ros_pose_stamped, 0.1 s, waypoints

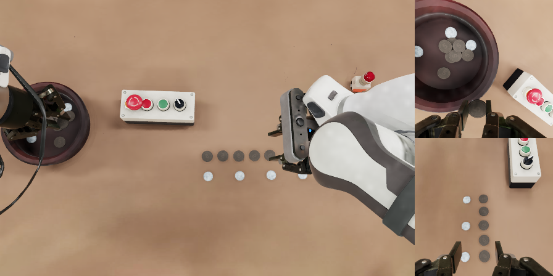R 390 -269 156, -4 45 -89, 100 4 -2, 50. L 437 191 157, 6 -28 -96, 63 -73 25, 27. Camera 267 -113 892, 18 -2 -98, 2 -100 2
right_pose: {position: {x: 0.3898, y: -0.2689, z: 0.1557}, orientation: {x: -0.677, y: -0.699, z: -0.151, w: 0.174}}
right_gripper: {position: 0.0496}
left_pose: {position: {x: 0.4369, y: 0.1908, z: 0.1574}, orientation: {x: 0.931, y: 0.336, z: -0.019, w: 0.144}}
left_gripper: {position: 0.0269}

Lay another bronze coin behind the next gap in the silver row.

right_pose: {position: {x: 0.3997, y: -0.2458, z: 0.1966}, orientation: {x: -0.642, y: -0.675, z: -0.247, w: 0.267}}
left_pose: {position: {x: 0.4201, y: 0.1605, z: 0.2024}, orientation: {x: 0.920, y: 0.271, z: -0.006, w: 0.284}}
left_gripper: {position: 0.0000}
